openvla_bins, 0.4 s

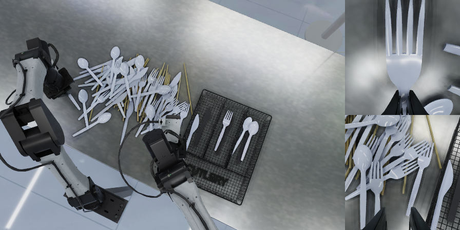R -10 62 900, 1 -42 91, 100 2 0, 24. L -383 -83 1022, 6 29 96, 80 -59 13, 8. Camera 1002, 0 -23 -97

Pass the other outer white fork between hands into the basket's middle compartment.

43 108 126 150 113 80 79 176 116 81 147 116 139 0
